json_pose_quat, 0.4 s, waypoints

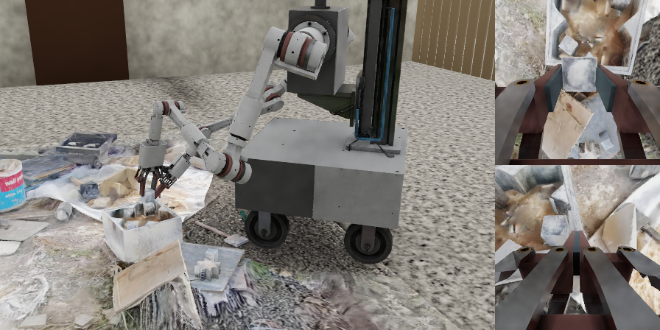R 664 136 150, 53 44 -73, 64 -77 -1, 0. L 574 364 269, 22 -6 -97, -54 -84 -8, 35. Base. Camera -273 1903 995, 28 -90 -34, -95 -30 0
{"right": {"position": [0.664, 0.136, 0.150], "rotation": [0.128, -0.875, -0.313, -0.346], "gripper": 0.000}, "left": {"position": [0.574, 0.364, 0.269], "rotation": [0.005, -0.951, 0.286, -0.115], "gripper": 0.035}, "base": [0.000, 0.000, 0.000]}

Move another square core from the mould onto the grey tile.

{"right": {"position": [0.663, 0.135, 0.149], "rotation": [0.122, -0.879, -0.311, -0.339]}, "left": {"position": [0.490, 0.416, 0.203], "rotation": [0.022, -0.966, 0.224, -0.131], "gripper": 0.000}}
